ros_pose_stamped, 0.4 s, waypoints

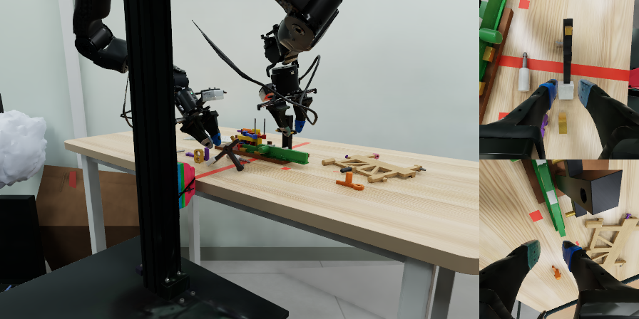R 312 -134 92, 18 -9 -98, 91 -36 20, 25. L 199 24 58, 9 -64 -76, -99 -12 -1, 26. Camera -400 -547 230, 75 61 -25, 63 -77 0
right_pose: {position: {x: 0.3121, y: -0.1336, z: 0.0917}, orientation: {x: 0.825, y: 0.557, z: 0.047, w: 0.088}}
right_gripper: {position: 0.0255}
left_pose: {position: {x: 0.1993, y: 0.0241, z: 0.0577}, orientation: {x: 0.701, y: -0.624, z: 0.263, w: 0.224}}
left_gripper: {position: 0.0256}

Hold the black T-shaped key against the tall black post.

right_pose: {position: {x: 0.3146, y: -0.1374, z: 0.0934}, orientation: {x: 0.826, y: 0.553, z: 0.050, w: 0.091}}
right_gripper: {position: 0.0250}
left_pose: {position: {x: 0.1989, y: 0.0235, z: 0.0563}, orientation: {x: 0.706, y: -0.619, z: 0.257, w: 0.228}}
left_gripper: {position: 0.0245}
